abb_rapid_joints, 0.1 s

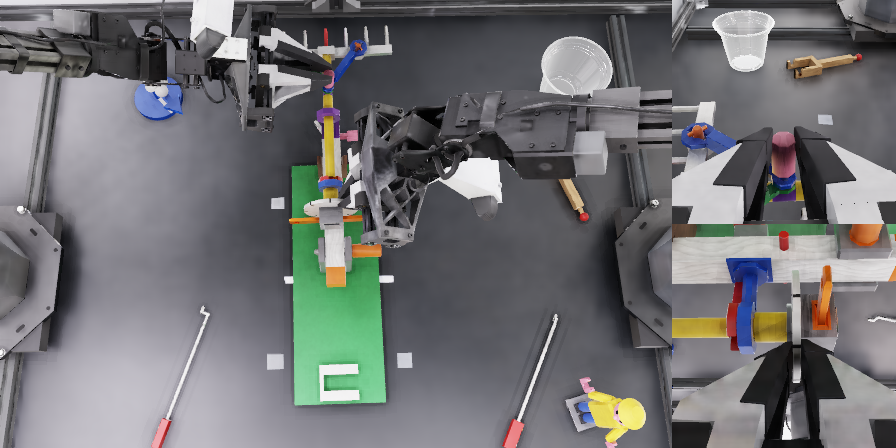R joints -12 6 21 10 35 159, 70 -10 142, -1 49 -87, -100 -3 -1, 4. L joints 43 19 33 55 -56 -32, 229 16 149, -1 -99 -16, -100 0 1, 12. Camera -156 -7 800, 29 1 -96, -1 -100 -1
T_ROB_R: MoveAbsJ [-12.4,5.8,21.0,10.1,34.8,159.4], vmax, fine, tool0;
T_ROB_R: g_MoveTo 3.6;
T_ROB_L: MoveAbsJ [42.6,18.9,33.1,55.2,-55.9,-31.6], vmax, fine, tool0;
T_ROB_L: g_MoveTo 12.2;

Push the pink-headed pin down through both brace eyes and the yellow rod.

T_ROB_R: g_MoveTo 0.0;
T_ROB_L: MoveAbsJ [42.5,17.8,33.3,56.2,-53.9,-33.0], vmax, fine, tool0;
T_ROB_L: g_MoveTo 0.0;
